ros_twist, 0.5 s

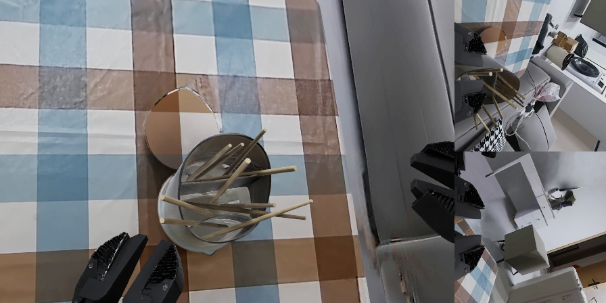R 378 -106 330, 43 90 -10, 83 -43 -36, 22. L 340 121 179, 80 -53 -27, -31 -76 57, 18. Camera 297 206 709, 25 -31 -92, -8 -95 30

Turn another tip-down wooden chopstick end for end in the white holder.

right_twist: {linear: {x: 0.001, y: 0.000, z: 0.001}, angular: {x: 0.00, y: -0.01, z: 0.00}}
right_gripper: {position: 0.022}
left_twist: {linear: {x: 0.051, y: -0.034, z: -0.014}, angular: {x: -0.04, y: 0.02, z: 0.00}}
left_gripper: {position: 0.019}
